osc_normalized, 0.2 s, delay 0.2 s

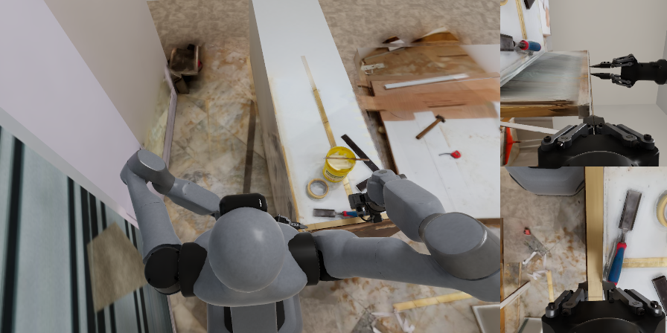R 160 -452 203, 1 -18 -98, 100 5 0, 22. L 150 -218 192, -25 -97 0, 0 0 100, 2. Camera -124 -4 1242, 46 -3 -89, -9 -100 -2

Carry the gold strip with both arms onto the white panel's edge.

[0.002, -0.001, -0.011, 0.000, 0.000, 0.000, 1.00, 0.001, -0.003, -0.012, 0.000, 0.000, 0.000, 1.00]
